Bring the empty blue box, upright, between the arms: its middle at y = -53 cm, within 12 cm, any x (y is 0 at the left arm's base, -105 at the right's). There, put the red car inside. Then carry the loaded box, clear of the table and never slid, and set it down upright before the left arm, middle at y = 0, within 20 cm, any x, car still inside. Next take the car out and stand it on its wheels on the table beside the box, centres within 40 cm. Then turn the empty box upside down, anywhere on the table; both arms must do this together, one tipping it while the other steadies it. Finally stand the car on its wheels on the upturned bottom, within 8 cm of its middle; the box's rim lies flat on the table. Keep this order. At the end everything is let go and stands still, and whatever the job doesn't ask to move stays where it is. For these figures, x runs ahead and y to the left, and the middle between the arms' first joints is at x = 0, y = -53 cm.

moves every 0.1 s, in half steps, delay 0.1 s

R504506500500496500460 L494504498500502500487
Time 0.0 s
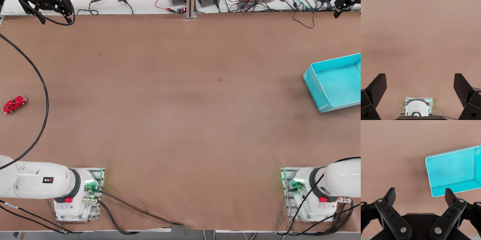C571 R646660403503600494600497502087e639594288 L384655395497600492600503501088e378592281

R508512502500492500460 L488508496500502500487
R518526504500480502460 L470520491500506500488
R528540509500470502474 L454530485502510500500
R540554511500460504488 L434540480502514498500
R548564513498454504500 L423546472504516498500
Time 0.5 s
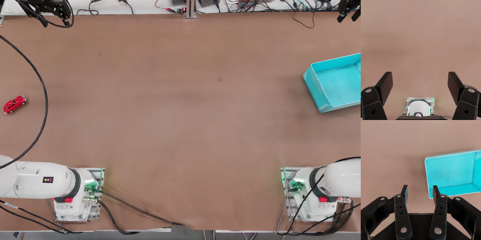C571 R647662404503600493600498509047e639594288 L382657395497600491600503500074e378592281

R552570513498450506500 L419548464504518498500
R550570515500448506500 L419546460504520500500
R548570515500446506500 L421546456504520500500
R546568513500446508500 L421544458506520500500
R544568513500446508500 L421546458506520500500
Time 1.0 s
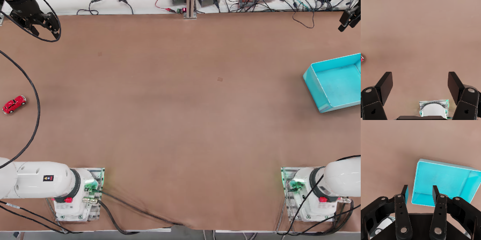C571 R657676406503600492591500542046e641596293 L367668391498600491599501490074e375591277

R544566513500448508500 L421546460506520500500
R542568515500448508500 L421546460504520502500
R542568515500448508500 L421546460504520502500
R542568517500448510500 L421544462504520502500
R542568517500446510500 L421544462506522502500
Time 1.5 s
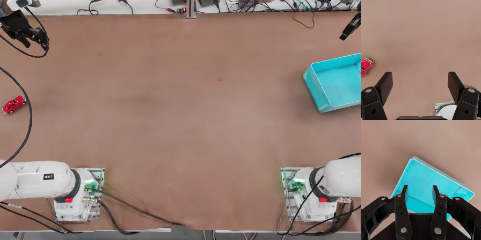C571 R666689408504599491571504570046e643598298 L352678386498600493598500480074e374591274

R542568517500448510500 L421544462506522500500
R542568517500448510500 L423544462506520500500
R540568517500448510500 L423544462504520500500
R540568517502448510500 L425544462504520502500
R540566519502448510500 L425544464504520502500
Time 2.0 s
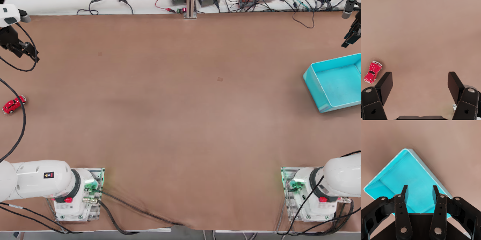C571 R676702410504599489543508590046e646602305 L337688381499600494595499469074e372591272

R540566519502448510500 L425544466504520502500
R538566519500448510500 L423546468504522502500
R538566521500448510500 L421548470504522502500
R537566525500446510500 L419550472502520502500
R539564527500446510500 L419552474502520502500
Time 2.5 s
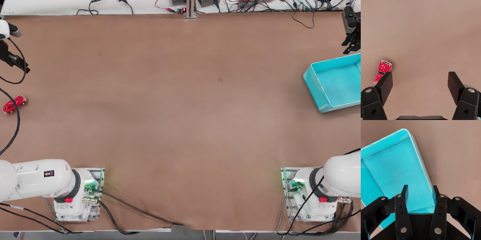C571 R684716411504599489511511599046e649606311 L324697375499600496591500459074e369591272

R537558527502452510500 L419554474502520500500
R535554527502456508500 L421554476502520500500
R527540525502466506500 L423554476502520500500
R519528522502474506500 L425554478502520498500
R512512518502484504500 L426554480504518498500
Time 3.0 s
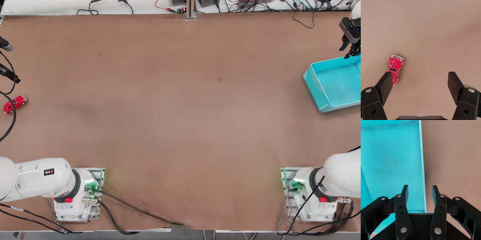C571 R691727413503599488483512598046e653612316 L308707370498600496586500449074e366592276

R506502516502490502500 L426554482504518498500
R502496514504494502500 L426554482504518498500
R502496512502494502500 L426554480504518496500
R502496510 L424554482504518496500
R502496508 L420552482504518498500
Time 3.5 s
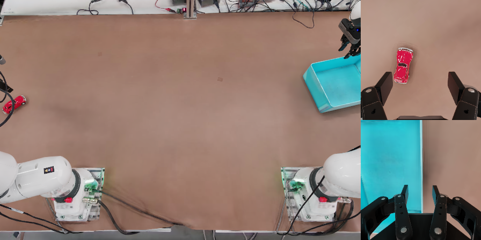C571 R692728414503599488479512597046e654613318 L295717364498600497580500440074e362594283

R502498506 L418550486502518498500
R502500504 L416550488502518498500
L438534499502514498500
L440532501502512500500
L446528501504512500500
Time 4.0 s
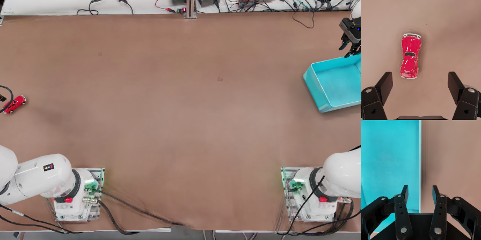C571 R692728415502599489477511597046e655613318 L282726359500600498574499433074e357597290

L448526501504512500500
L458518501504508498500
L462516501502508498500
L466514505504508500500
L470514507504508500500
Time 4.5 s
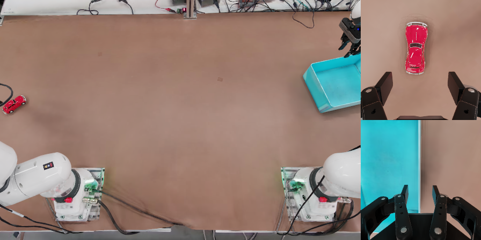C571 R692728415502599489477511597046e655614318 L276731357500600498571499429074e354600294

L472512507504506500500
L474512507504506498500
L478508507504506498500
L478508507504506498500
L480508508504506500500
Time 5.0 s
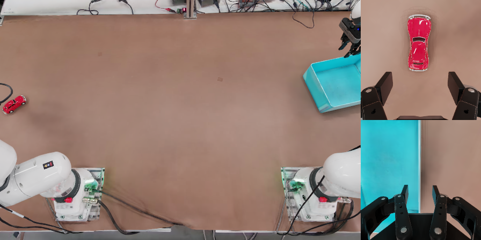C571 R692728415502599489477511597046e655614318 L272733356500600498569499427074e352602296

L480508510
L484506512
L488504512
L490502512
L492500512
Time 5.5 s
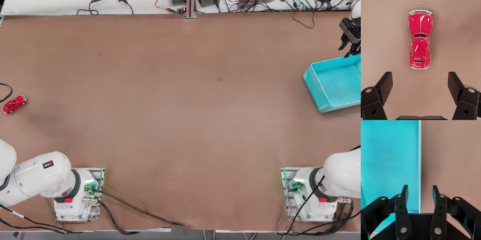C571 R692728415502599489477511597046e655614318 L270735356499600498568499426074e351602297

L492500512
L492498512
L492500510
L494500506
L496502504
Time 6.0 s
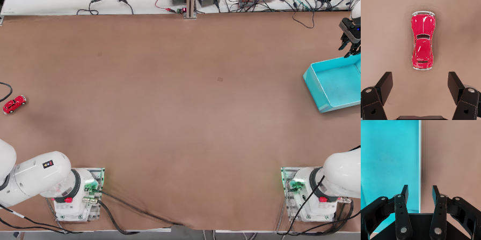C571 R692728415502599489477511597046e655614318 L269734357500600500567500426074e350603297

hold
hold
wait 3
L506504500
L510508502
L518522508
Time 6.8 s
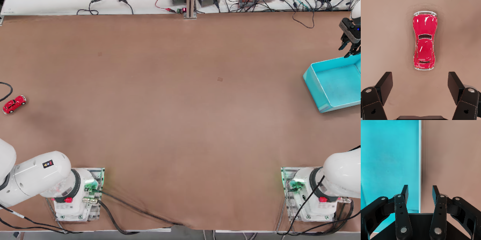C571 R692728415502599489477511597046e655614318 L269735358500600500567500425074e350603298

L528534511500498500500
L534552513
L538564511
R500504498 L534570505
R500510498 L528570501498496500500
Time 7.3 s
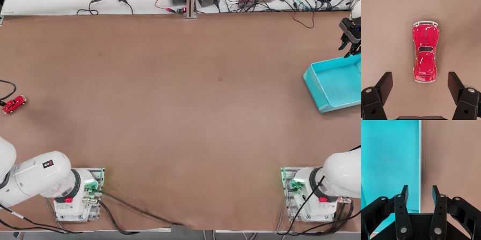C571 R692728415502599489477511597046e655614318 L272742361500600501566501425074e349606301

R500526496 L518566496
R500540494 L512560494
R500558494 L508550492
R502570496 L504540492
R504574500 L504528494
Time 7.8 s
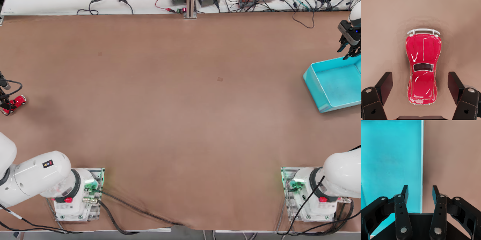C571 R691731414502599488477512596046e655614319 L275754361500600500567500426074e346610306

R506570502 L502518496
R506556504 L502508498
R506544504
R506530506
R506520506
